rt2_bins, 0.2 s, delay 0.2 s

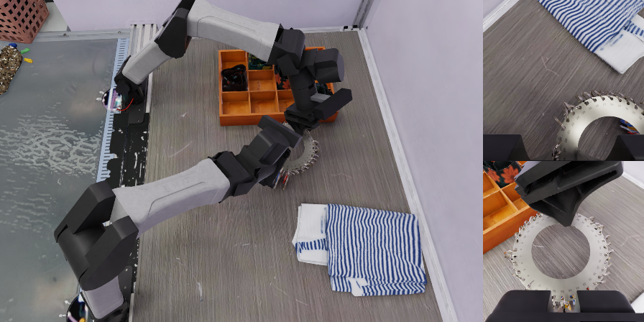R 385 -16 83, 47 53 -71, 75 -66 0, 1. L 486 93 87, 29 -46 -84, -81 -59 4, 27. Camera 291 -361 832, 3 45 -89, 100 -7 0

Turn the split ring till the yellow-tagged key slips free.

0 126 128 126 142 115 129 255 128 128 128 128 128 128 255
